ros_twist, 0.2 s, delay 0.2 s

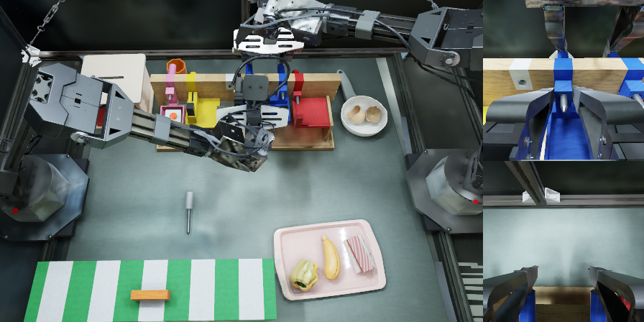R 307 -45 107, 33 2 -94, 0 -100 -2, 60. L 213 -7 113, 95 0 -31, 0 -100 -1, 18. Camera -289 26 770, 44 -1 -90, -2 -100 1

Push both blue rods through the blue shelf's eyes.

right_twist: {linear: {x: 0.006, y: -0.006, z: 0.003}, angular: {x: 0.00, y: -0.02, z: -0.03}}
right_gripper: {position: 0.061}
left_twist: {linear: {x: 0.000, y: 0.000, z: 0.004}, angular: {x: -0.03, y: 0.03, z: 0.01}}
left_gripper: {position: 0.029}
